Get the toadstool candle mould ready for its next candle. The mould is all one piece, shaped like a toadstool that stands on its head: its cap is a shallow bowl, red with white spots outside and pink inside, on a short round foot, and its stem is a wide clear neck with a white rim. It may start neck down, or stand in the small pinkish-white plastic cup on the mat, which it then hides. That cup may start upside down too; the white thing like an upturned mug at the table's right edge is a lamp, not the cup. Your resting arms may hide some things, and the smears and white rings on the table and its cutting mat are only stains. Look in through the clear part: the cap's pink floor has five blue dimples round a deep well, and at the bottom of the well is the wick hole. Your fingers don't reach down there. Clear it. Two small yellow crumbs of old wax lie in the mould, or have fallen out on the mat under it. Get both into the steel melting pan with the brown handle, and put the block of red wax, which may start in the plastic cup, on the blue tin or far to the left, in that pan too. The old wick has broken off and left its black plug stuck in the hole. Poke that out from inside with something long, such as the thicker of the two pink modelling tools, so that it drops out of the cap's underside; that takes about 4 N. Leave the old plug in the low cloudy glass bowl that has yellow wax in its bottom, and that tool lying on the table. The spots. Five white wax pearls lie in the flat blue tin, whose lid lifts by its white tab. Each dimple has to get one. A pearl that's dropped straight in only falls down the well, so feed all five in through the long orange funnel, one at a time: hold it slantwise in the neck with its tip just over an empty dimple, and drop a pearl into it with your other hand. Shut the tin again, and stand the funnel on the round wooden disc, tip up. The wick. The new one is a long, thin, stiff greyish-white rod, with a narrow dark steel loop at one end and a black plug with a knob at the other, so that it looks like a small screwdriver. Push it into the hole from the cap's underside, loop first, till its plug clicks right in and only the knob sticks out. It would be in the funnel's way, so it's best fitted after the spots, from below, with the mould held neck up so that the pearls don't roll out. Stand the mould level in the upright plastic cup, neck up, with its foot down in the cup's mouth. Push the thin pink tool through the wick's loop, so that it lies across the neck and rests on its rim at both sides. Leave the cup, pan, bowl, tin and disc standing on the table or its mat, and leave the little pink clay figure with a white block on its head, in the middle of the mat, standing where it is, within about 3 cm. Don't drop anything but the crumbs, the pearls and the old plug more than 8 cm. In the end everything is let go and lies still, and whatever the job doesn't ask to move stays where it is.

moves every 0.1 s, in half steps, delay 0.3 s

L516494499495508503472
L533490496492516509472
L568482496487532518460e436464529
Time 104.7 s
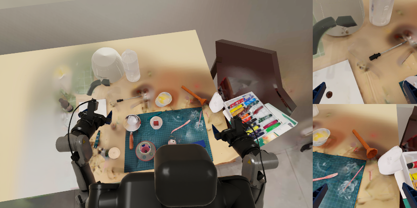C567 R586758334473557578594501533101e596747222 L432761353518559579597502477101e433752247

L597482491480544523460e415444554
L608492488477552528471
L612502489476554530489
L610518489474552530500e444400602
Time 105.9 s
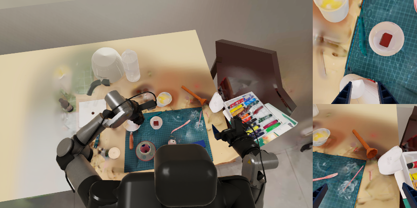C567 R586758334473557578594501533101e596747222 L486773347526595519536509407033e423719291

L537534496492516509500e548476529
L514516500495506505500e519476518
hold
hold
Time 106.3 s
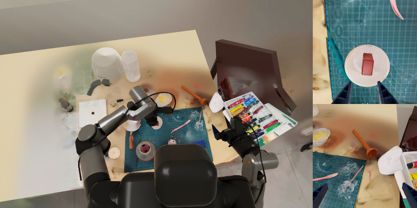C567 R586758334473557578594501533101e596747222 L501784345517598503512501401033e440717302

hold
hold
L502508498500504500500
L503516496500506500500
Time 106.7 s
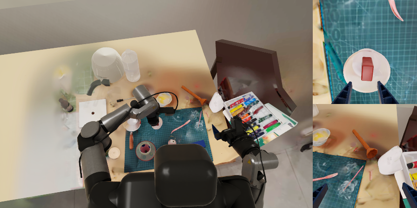C567 R586758334473557578594501533101e596747222 L501786345515599502511500401033e443715304

L503530494500508500500
L503542494500510500500e499492504
L503542496e499486506
L495534503
L500522502
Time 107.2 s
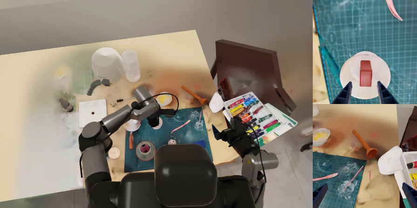C567 R586758334473557578594501533101e596747222 L503790344516599501505500400033e444716304

L502514498
L500508500500500500477e497484506
L500506500500500500477e497478508
L495500505502500500489
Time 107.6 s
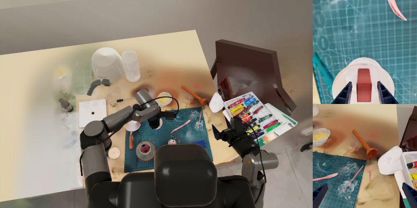C567 R586758334473557578594501533101e596747222 L503796344515599501504500400033e444715304

L495500503502500500493
L498500500500500500493
L500500500500500500493
hold
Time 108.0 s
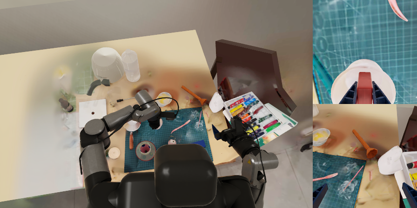C567 R586758334473557578594501533101e596747222 L503797344516599501504500400018e444713305

L500486500
L500474500
L499448504
L495428503503500496490
L477422506505494485490e434448493
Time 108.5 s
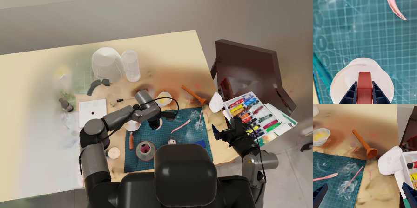C567 R586758334473557578594501533101e596747222 L503795344515599500504500400018e443711305

L455428504506488477490e403452473
L420444506510480465490
L408458502510478453490
L386482500509474451490
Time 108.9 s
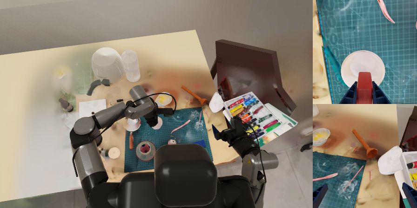C567 R586758334473557578594501533101e596747222 L500781344523597503507501400018e434705303

L388496501509472447490
L398522500508472457490
L412538503505474462490
L453548500502486476490e495558450
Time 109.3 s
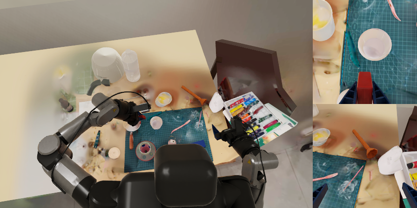C567 R586758334473557578594501533101e596747222 L482773345554583516523504403018e409703285

L481558505500490490490e512556480
L511552506501496494490
L511552506
L512540502
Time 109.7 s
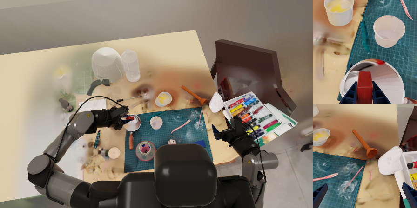C567 R586758334473557578594501533101e596747222 L468781346568568527536501407018e401711270

L506528501
L502512502
L500504502
L500502502500500502514
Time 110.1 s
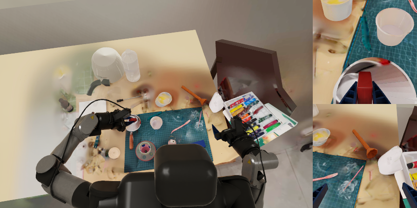C567 R586758334473557578594501533101e596747222 L470790347569567528537500407018e404718270

L500502500500502502512
L500500500500502500508
hold
hold
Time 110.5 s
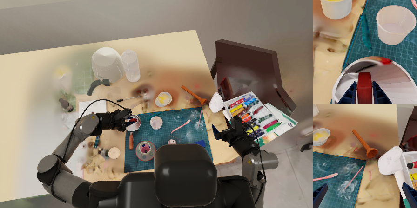C567 R586758334473557578594501533101e596747222 L471791347569567528537500407024e405718271

hold
hold
hold
hold
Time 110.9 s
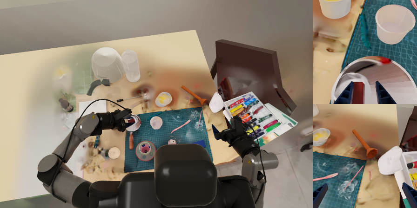C567 R586758334473557578594501533101e596747222 L471791347569567527537500407028e405719271

hold
R494512489502496500460 L496492499
R487524480502490500460 L494484499
R477552455501484504460e491472435 L490468496
R468570438503476505460e488460421 L487456494
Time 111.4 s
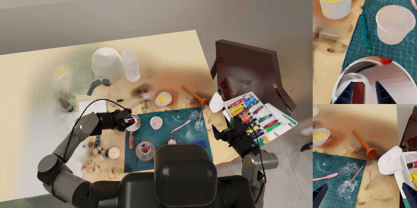C567 R586759334472556578594500534094e596747221 L470791347569567527537500407028e405718271

R467590421499474506460 L483450493
R463590420501474506466 L483450493
R463590420501474506482 L489464494
R463588422503474507500e499476471 L492478497
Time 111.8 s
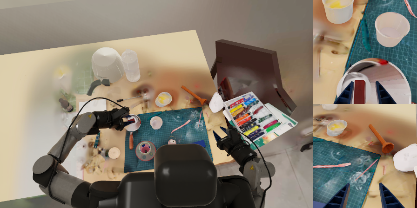C567 R580768325459552575587499549031e594742210 L468783347569567527537500407028e402714270

R462582426503474507500e507482483 L497490495
R464582427501474504500 L498496498
R475558447499480504500
R484538467499488504500
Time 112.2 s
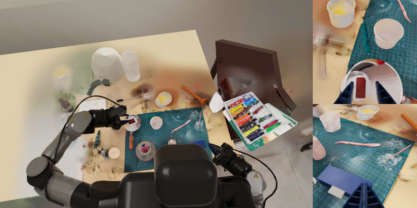C567 R572786309442547567575499566002e591737202 L466777346569567528537500407028e400710268

R490516488
R496506497
Re506496499
hold
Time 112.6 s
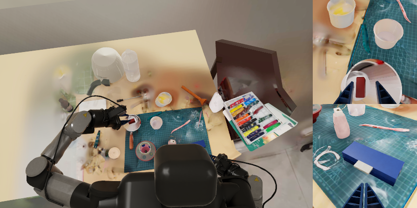C567 R567796299433546559566499575002e591737202 L466777346569567527537500407028e400709268

hold
hold
hold
R495504503
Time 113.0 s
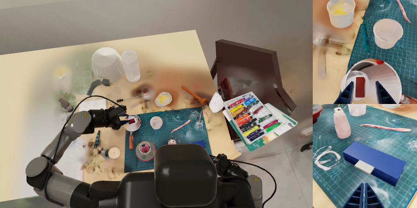C567 R566796299433545559566499575002e592737202 L466777346569567527537500407028e400709268

R491506506
R481510515500502502500
R474514522
R474514522e506508513
R476512522e512506512
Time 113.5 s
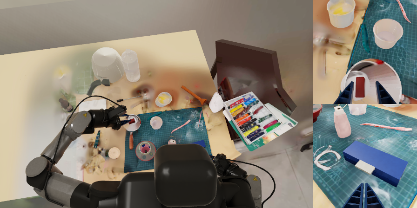C567 R565798300433546559566500575002e592738203 L466777346569567527537500407028e400709268

R483510513
R488506508
R495498505
R497490504
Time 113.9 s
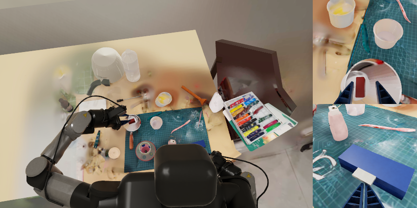C567 R561800304433545559567500575002e592739205 L466777346569567527537500407028e400709268

R497480506
R499476506e519488495
R498472512e521488498
R494470513
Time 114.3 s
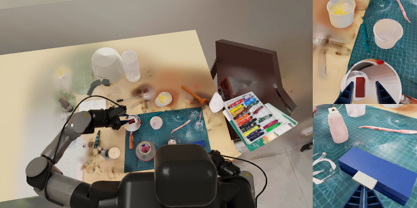C567 R560800305433545559567501575002e592739205 L466777346569567527537500407028e400709268

R493472517
R495474519
R494476525
R491478527
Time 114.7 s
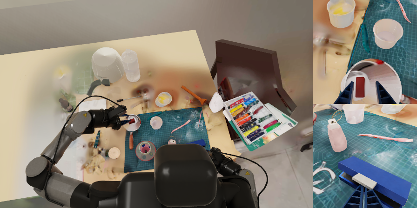C567 R559794307433545559567501574002e595738205 L466777346569567527537500407028e400709268

R491484529
R491488531
R490492533
R490494533
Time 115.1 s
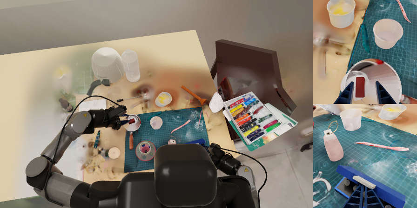C567 R558790312433545559567501574002e597739208 L466777346569567527537500407028e400709268

R491500531
R491504529
R494504521
R496504513
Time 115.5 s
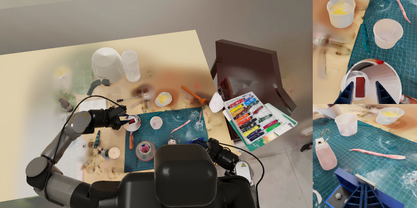C567 R556789318433545559567501575002e599741212 L466777346569567527537500407028e400709268

R499502508
hold
hold
hold
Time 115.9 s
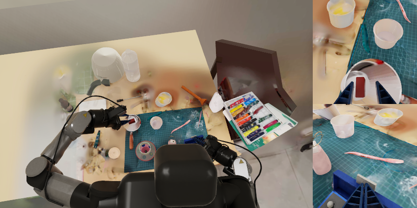C567 R555790322433545559566500575002e599743216 L466777346569567527537500407028e400709268

R517480487 L505500485501504494534
R533462471 L510500467502510488534
R526474478 L516500434504518478540
R510494492 L524498411503526470536
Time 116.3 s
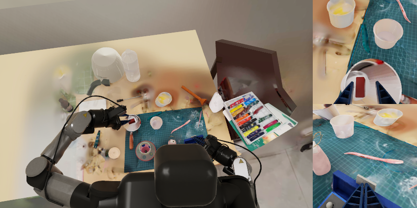C567 R556789321433545559566501575002e599743216 L466776345570566527536500407035e400710267

L526500397502528468523
L524498399504528466507
L524498399504528466500
L523498403502526466500e520550467
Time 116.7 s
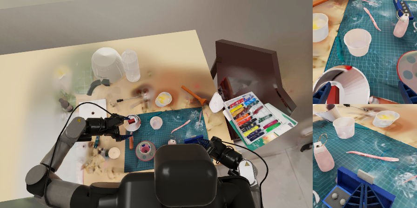C567 R559786318433545559567500575002e601740212 L471776330584552516520499402091e399715260

L516500430502518476500e518538479
L512500457501512484500
L505498481501506492500
L503500496
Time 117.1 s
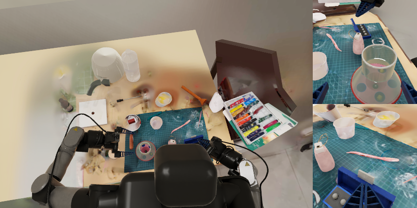C567 R559785318433545559567500575002e601740212 L476775309595531499499500400095e402723253

hold
hold
hold
L508500501
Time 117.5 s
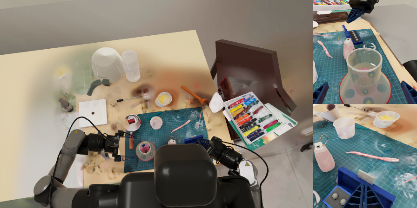C567 R559785318433545559567500575002e601740212 L477775305596526495495500400095e403726252

L516502501
L529506497
L540508495
L542508493498502500494
L540510495498502500494
L537508498500500500492
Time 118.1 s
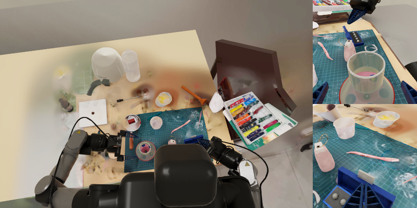C567 R559785318433545559567500575002e601740212 L481775305596526496495501400095e403727252

L533508498500500500495
L521506496500502500495
L513504496
L506502499500500500460
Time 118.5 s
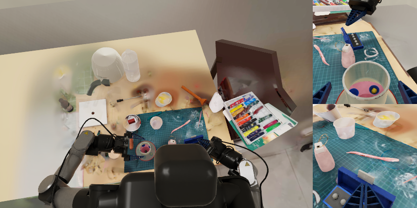C567 R559785318433545559567500575002e601740212 L489777305596526496495500400086e405729252

L504502499500500500460
L502502498500500500460
L502502498500500500460
L502502498500500500460
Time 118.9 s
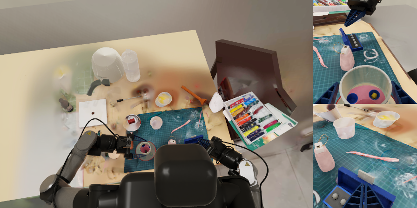C567 R559785318433545559567500575002e601740212 L491778305596526495495500400063e406730253

L502502498500500500460e497494506
L502488498
L498476498
L494458509490498498490e494492499
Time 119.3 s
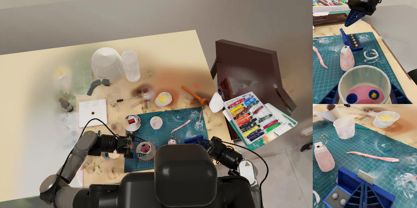C567 R559785318433545559566500575002e601740212 L491778305597526496495501400059e406730253

L491450519481492495490e495492503
L486466536467486490490
L478484545451482489490
L477492553445478488490
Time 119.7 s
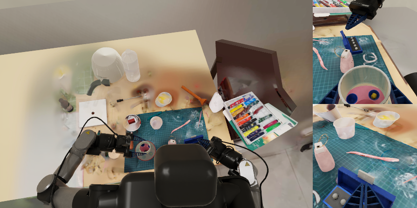C567 R559785318433545559567500575002e601740212 L490772305597525496497494400059e404728253

L477492553446478486490
L477496553446478486490
L477494553445478488490
L475494550445480488490
